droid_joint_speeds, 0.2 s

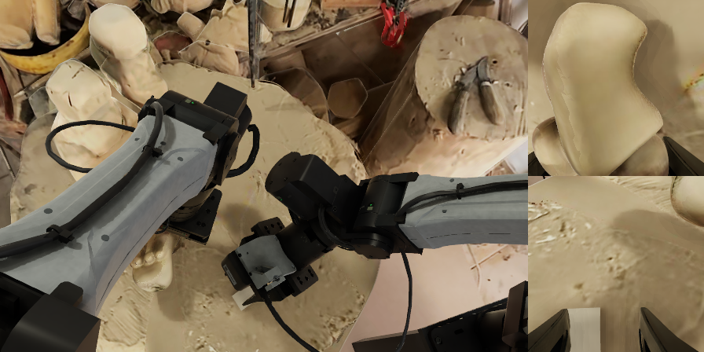R joints 49 101 48 -5 -36 -48, 170 37 32, -17 70 -69, 96 28 4, 44. L joints -40 112 81 -64 -13 -9, 282 119 48, 8 22 -97, -51 -83 -22, 63. Camera 86 119 615, 36 -25 -90, -29 -95 14

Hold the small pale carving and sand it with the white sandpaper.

[-0.01, -0.01, -0.03, 0.03, -0.01, -0.01, 0.55, 0.00, 0.00, 0.00, 0.00, 0.00, 0.00, 0.77]
